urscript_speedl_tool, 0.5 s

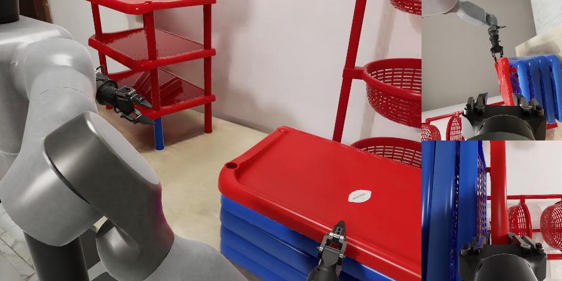R 237 474 517, 47 0 88, 0 -100 0, 32. L -159 405 883, 79 8 -61, 6 98 21, 54. Camera 713, 0 48 88, 100 0 0

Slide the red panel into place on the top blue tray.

speedl(in_tool([-0.001, -0.003, -0.003, 0.00, -0.02, 0.01]), a=5) # right
rq_move(99) # right
speedl(in_tool([0.000, 0.000, 0.000, 0.00, 0.00, 0.00]), a=5) # left
rq_move(100) # left
